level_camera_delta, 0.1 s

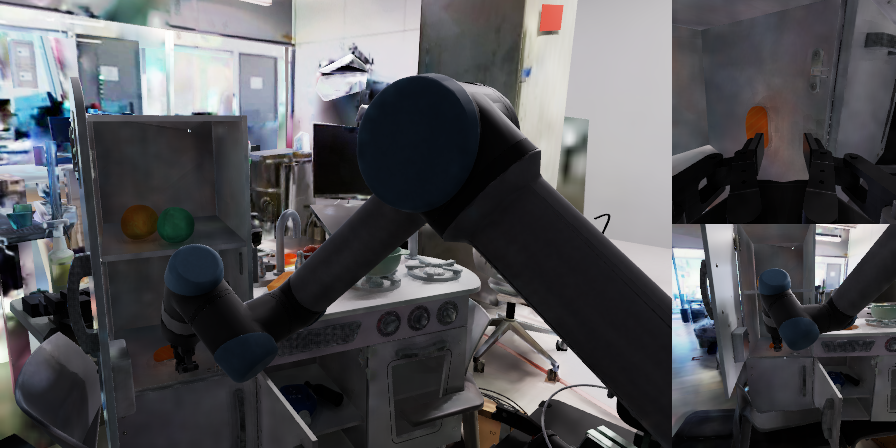R -282 414 826, -31 74 60, 35 67 -65, 36. Camera 642, 0 21 98, 100 0 0

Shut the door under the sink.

R515493484501500501499
